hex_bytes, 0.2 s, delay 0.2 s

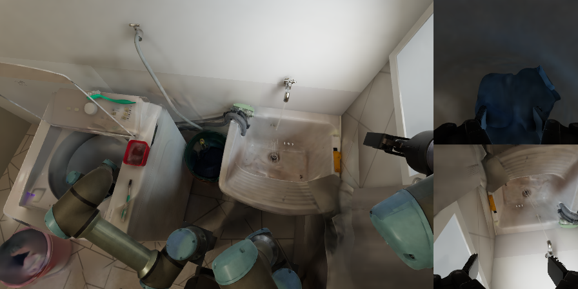R 338 488 186, 13 89 44, -94 -3 33, 87. L -789 1371 257, 26 96 -13, -88 18 -44, 60. Camera 1525, -9 92 39, 100 10 0

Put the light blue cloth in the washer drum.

8008008008008008000007EE81184F800800800C2C
